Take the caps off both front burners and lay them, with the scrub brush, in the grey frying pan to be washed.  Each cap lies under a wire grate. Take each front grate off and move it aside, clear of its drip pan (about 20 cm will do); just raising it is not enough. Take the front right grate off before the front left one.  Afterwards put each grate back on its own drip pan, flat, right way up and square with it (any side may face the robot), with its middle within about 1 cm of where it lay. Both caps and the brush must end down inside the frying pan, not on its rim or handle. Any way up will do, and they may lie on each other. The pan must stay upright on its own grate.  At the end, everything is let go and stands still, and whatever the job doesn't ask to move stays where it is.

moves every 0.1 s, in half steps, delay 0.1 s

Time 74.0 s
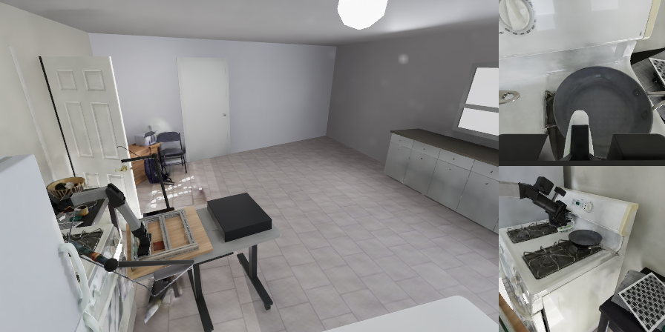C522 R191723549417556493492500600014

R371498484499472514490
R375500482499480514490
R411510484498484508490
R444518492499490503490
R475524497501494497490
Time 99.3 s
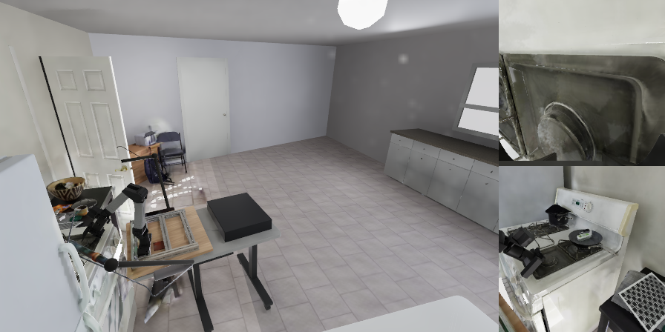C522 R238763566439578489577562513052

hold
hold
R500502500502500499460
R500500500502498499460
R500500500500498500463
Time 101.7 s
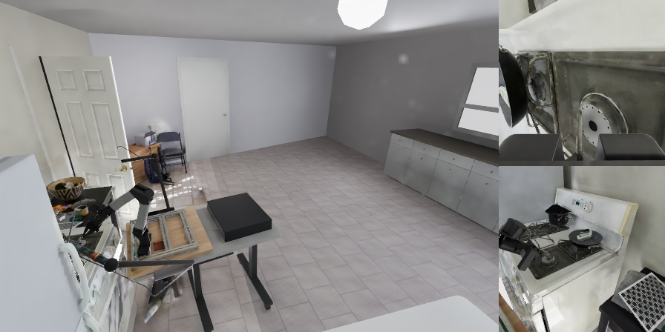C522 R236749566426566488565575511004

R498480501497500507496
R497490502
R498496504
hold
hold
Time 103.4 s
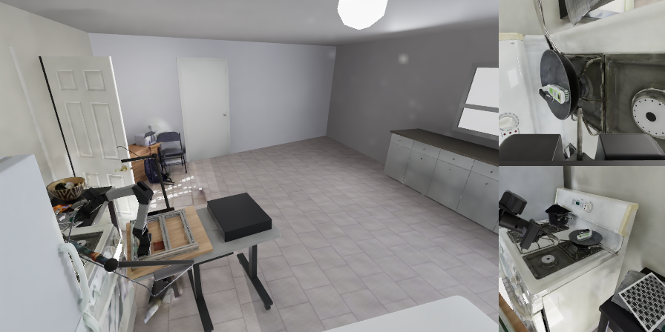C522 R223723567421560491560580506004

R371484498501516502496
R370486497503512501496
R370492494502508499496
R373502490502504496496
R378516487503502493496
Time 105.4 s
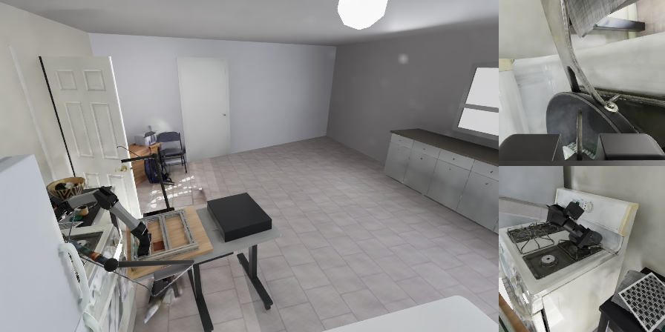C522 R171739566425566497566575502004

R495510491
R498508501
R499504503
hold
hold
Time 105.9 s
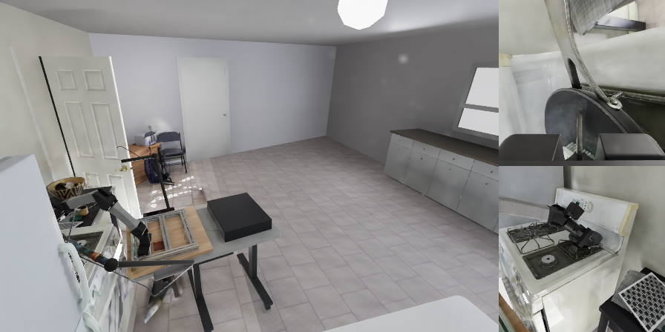C522 R170740565425566497566575503004

R501502502499500498540
R501502502499500498540
R501502502499500498534
R503506501501500497512
R503506501
R503506501
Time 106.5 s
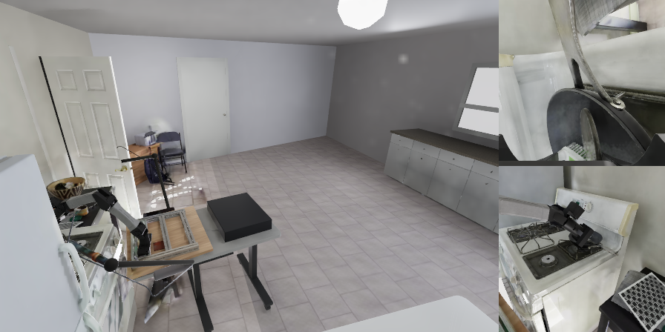C522 R170740565425566497566575503045

R501504502
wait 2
R517490501
R532478502
R550452502500500500512
R568424504500500500512
R581386496504490507520
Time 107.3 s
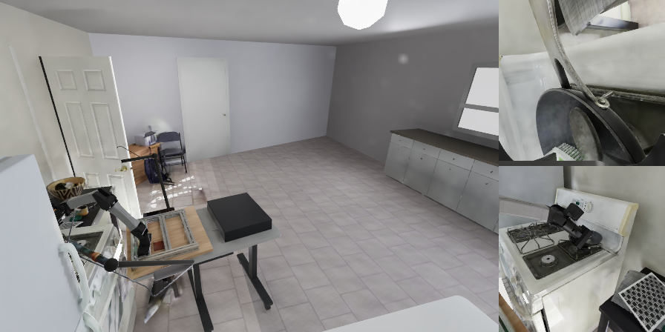C522 R175740565429570497570571503057

R590372486509480511515
R599410459524454513508
R609456432538428512500
R616504409548408506500
R616524398552398506500
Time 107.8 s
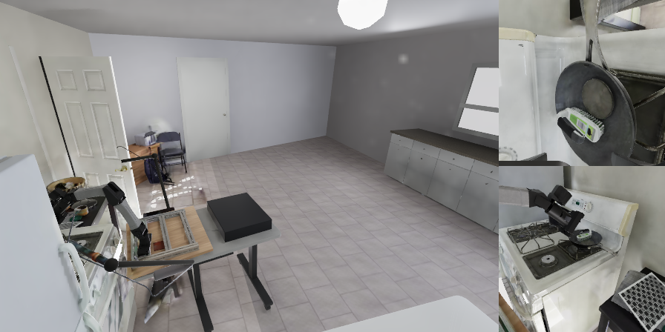C522 R190725558427567488562573529073

R619524398554394508500
R620516405554394512500
R619504410553394515500
R619502415552394517500
R614504418551394519500
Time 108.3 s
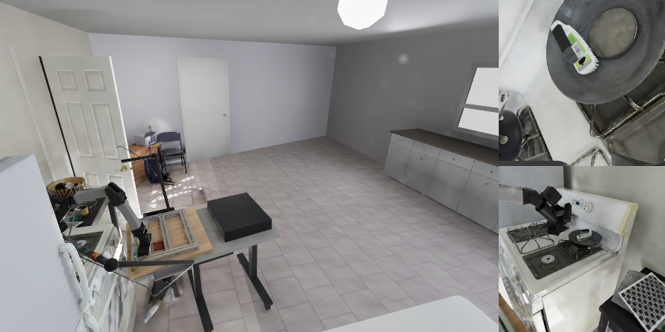C522 R208732540441575469531556577073

R609502421549394520500
R607500422547396521500
R597492421545396524500
R587498424538410524500
R579512429531428521500
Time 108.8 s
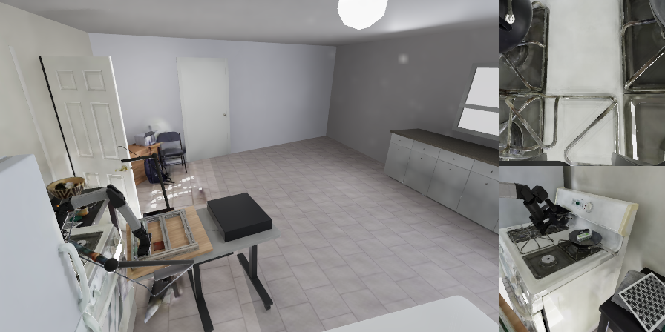C522 R233737519466585460465528589073

R562522451523454514500
R551528469517474509500
R532528495512488504500
R517518509509496504500
R508506514505498504500
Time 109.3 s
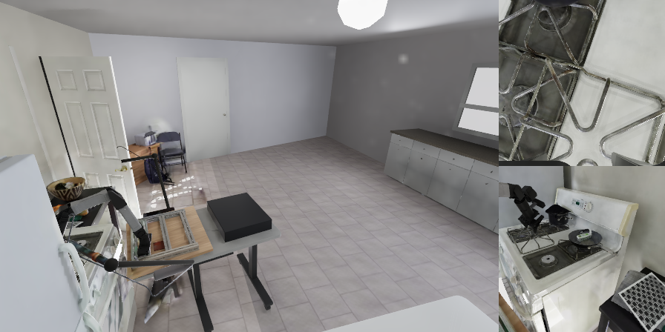C522 R242741511470587461447519583073

R507504512503498505500
R509504511
R512502512
R510494508
R507484503
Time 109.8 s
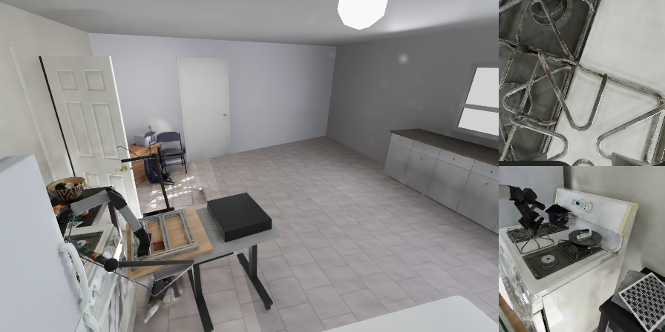C522 R242743512470588463447517583073

R503484501
R502490499
hold
R502506499
R502506499
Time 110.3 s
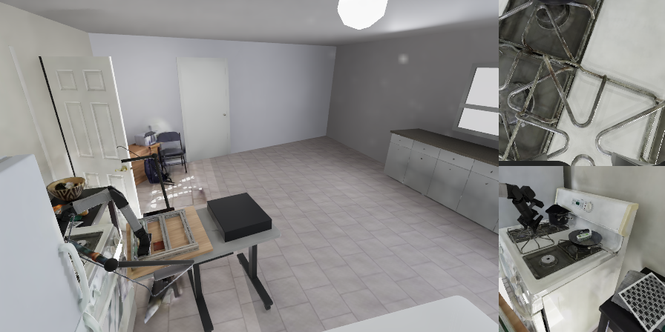C522 R243740512468586461446517582073

R502506499
R500504500
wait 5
R499506498498500497500
R497508499497500495500
R497520499500500493500
R497532499503500489500
R498546497504500488500
R498560497507498484500
R498562497509498483500
R501560497509498483500
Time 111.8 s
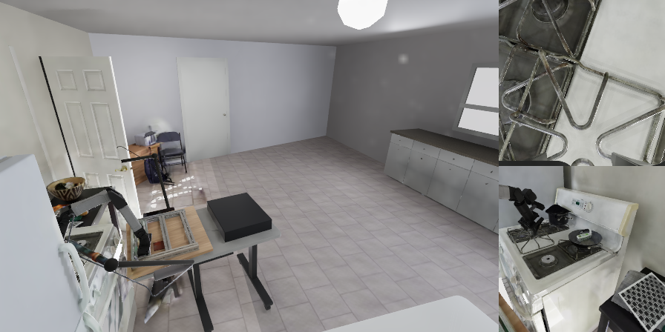C522 R242746512472589464446517582073

R501548497505500485500
R501536497503500489500
R500524496500500493500
R497520495
R496518493
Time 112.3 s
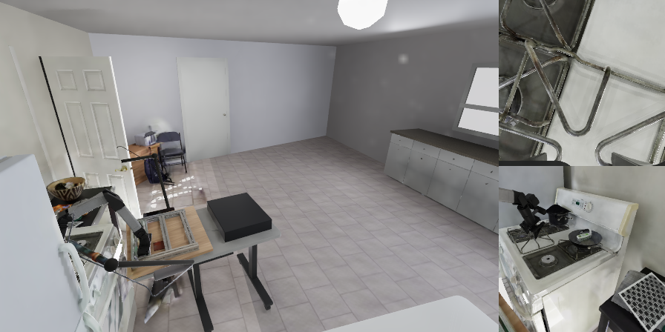C522 R242750512475590466446516583073

R494518494498500497500
R493516492
R497516495
R502518499500500493500
R502518499500500493500
R502518499500500493500
R502516499500500493500
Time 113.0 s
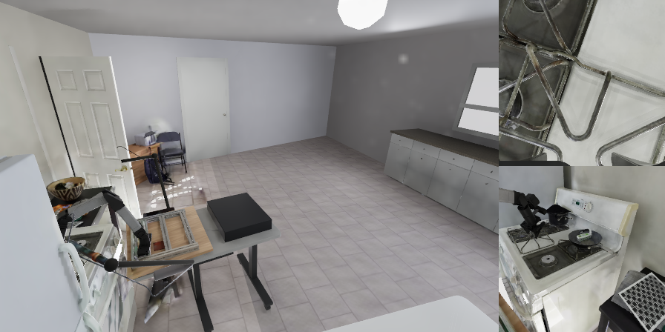C522 R242751511474590465446517582073

R500512500
R500504500
hold
R500496500
R500496500
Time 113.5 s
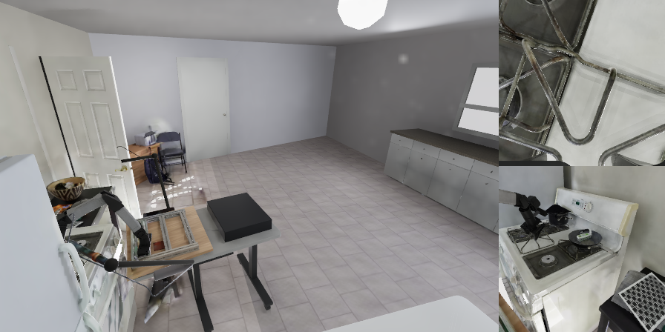C522 R242753510477591465446518582073

R497496499
R497496499
R497496499
R497496499
R497496499
R497496499
R497496499
R497496499
R497496499
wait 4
R499500498501500502460
R499500498501500502460
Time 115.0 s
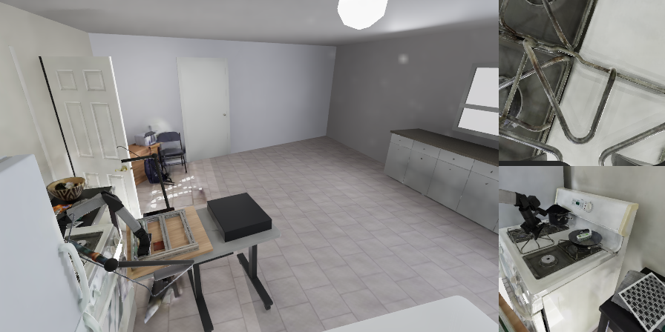C522 R242752511476591465446518582059

R500500500500500500460
R500500500500500500460
R500500500500500500460
R500500500500500500460
R500484500498500504490
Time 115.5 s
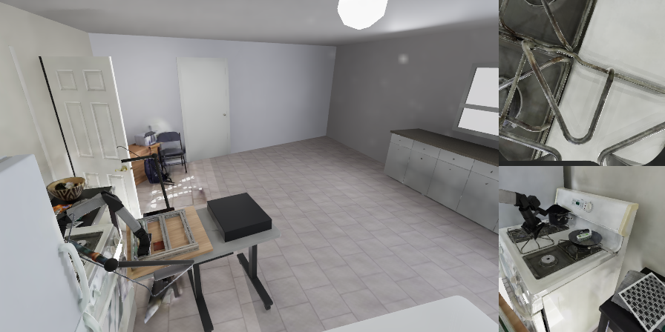C522 R242752511477591465446518582057

R500468500495500508490
R500450507493500511490
R498430515489500513490
R493426551492500514490
R484422586496500516490
R478426618500500516490
R473438630505498516490
R472450629506494517490
R475460625509492518490
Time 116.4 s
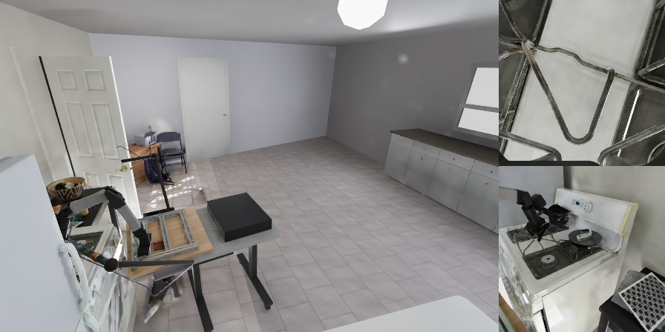C522 R237748530474592471449513585056

R480462626510490517490
R480460626512490516490
R477462621512490516490
R475466613510490517490
R477482582508490514490
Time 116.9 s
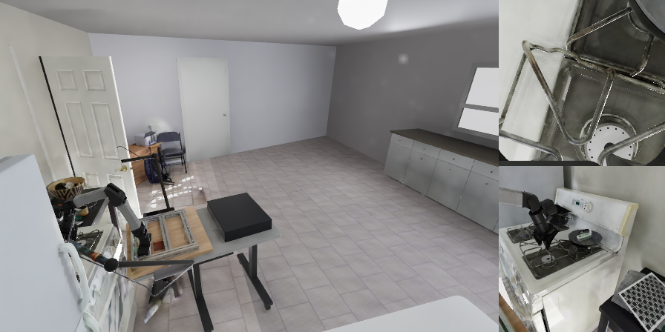C522 R230749558474594480449505586056

R480500552505490509490
R487512524502492508490
R490524506500492507490
R498524501499494505490
R507524500
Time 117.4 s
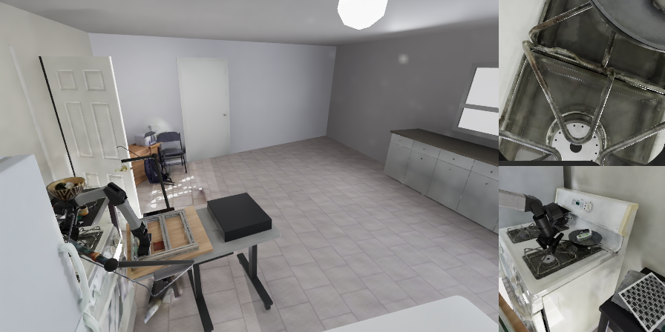C522 R227753565471594481447501585056

R505512497
hold
R501494497
R501494497
R501494497
R502492499
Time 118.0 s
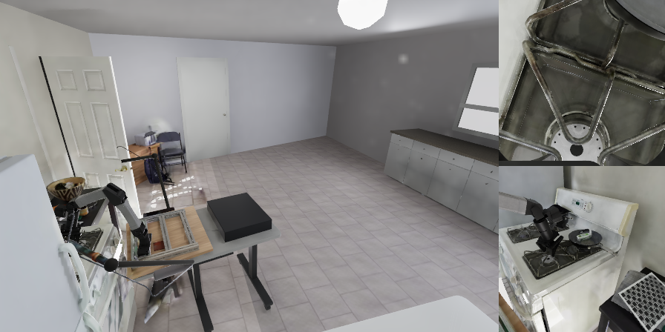C522 R227755565472594481446501584056

R502492499
R502492499
R502490499
R502490499
R502490499
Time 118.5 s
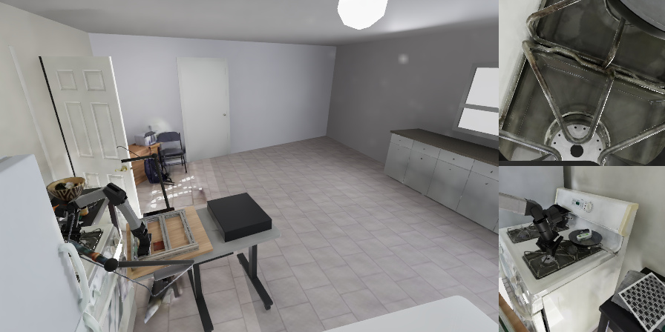C522 R228756565472594480446501584056

R500490500
R499490498
R499490498
R499490498
R498492501
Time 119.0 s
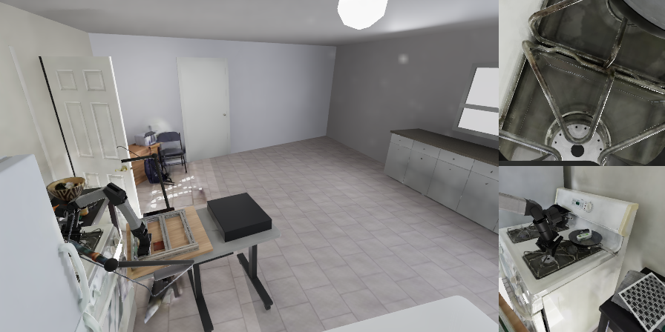C522 R228756565472594479445502583056

R498492501
R498494504
R498496504
R499498503
R499498503
R499498503502502499519
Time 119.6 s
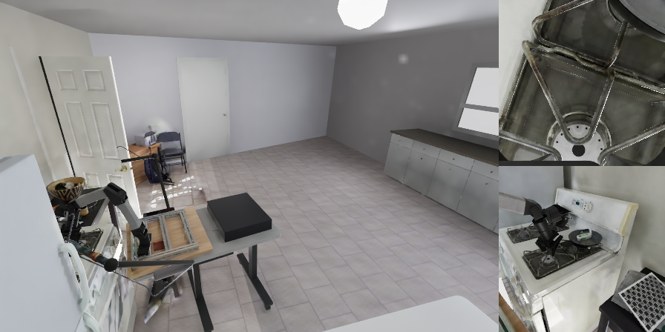C522 R228755565471593479445502583056

R499498503502502499519
R498498504502502499518
R498504504
R499518503503502493500
R505524504503502493500
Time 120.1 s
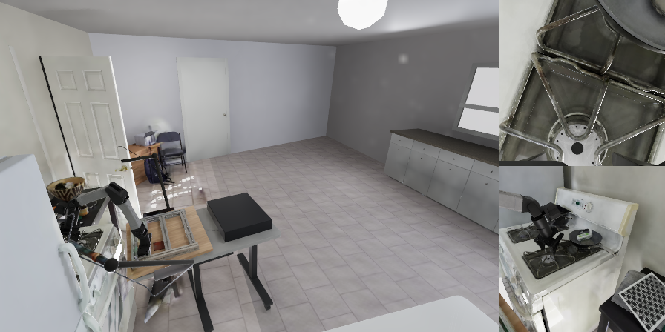C522 R227752565468592479445500583074

R502522503503500493500
R504496502501500502500
R505470501499500510500
R512452474497500514500
R522438447495500519500
R531448404493498516500
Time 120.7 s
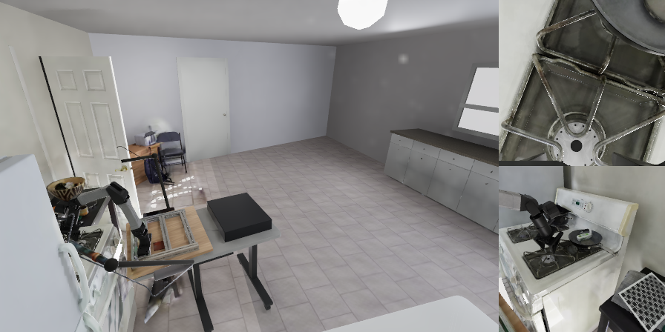C522 R227748564465591479446498584074

R543472365492496510500
R549496352491498501500
R552508357493504497500
R549506363493506497500
R543504362493508500500
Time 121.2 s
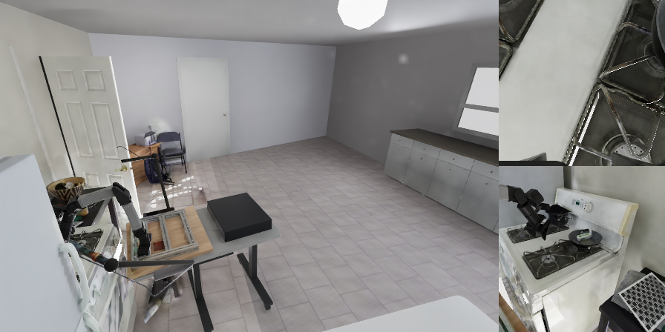C522 R236741534460588473440497580074

R535502356493508500500
R528502353491508501500
R531504353493506500500
R533506357493506500500
R535506356493506500500
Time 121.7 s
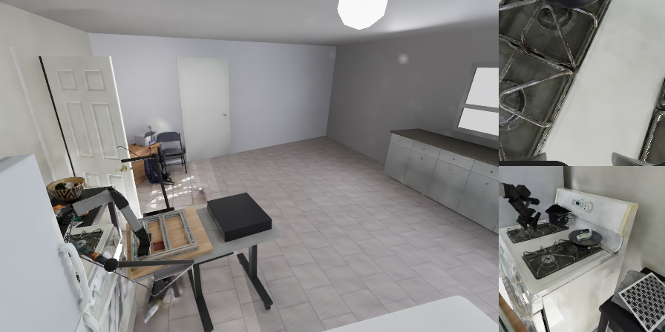C522 R243740504459585468439500579074

R537508356495506499500
R534520363496506500500
R534532370497506499500
R528542399499506498500
R521546422501506497500
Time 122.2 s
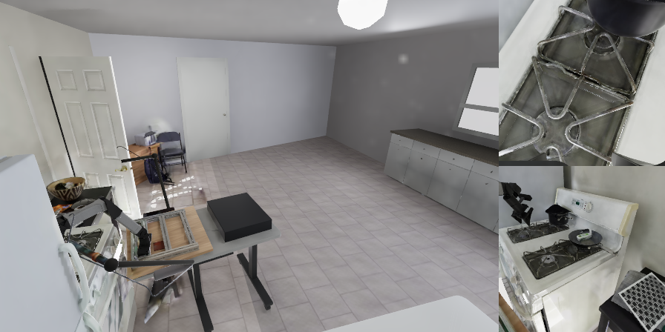C522 R249741477458583465438502579074

R512536458
R505524478
R507516489
R507512489
R507514489
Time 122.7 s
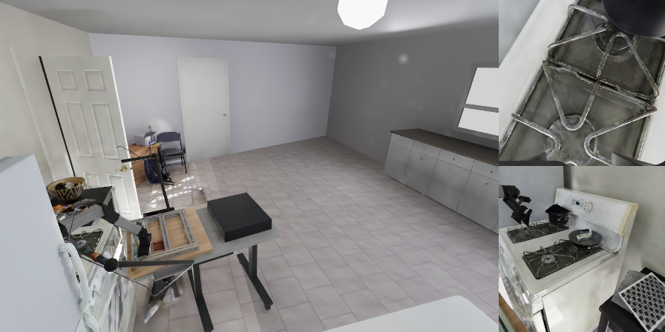C522 R250744473457584466441502580074

R509514488
R508514490
R508514493
R505510497
hold
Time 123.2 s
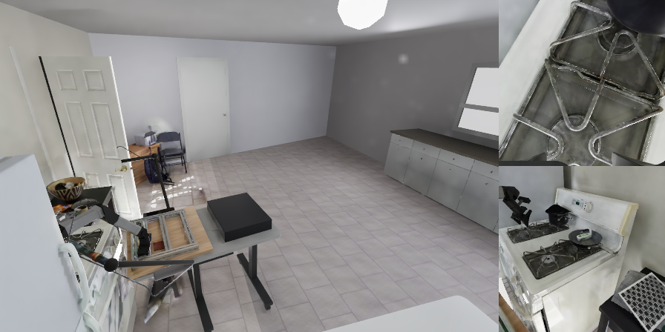C522 R251746471458584467440502580074

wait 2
R500500493498498501500
R500500488497498502500
R500512488498498501500
R501524490502498499500
R501542497507498496500
R501554502510500494500
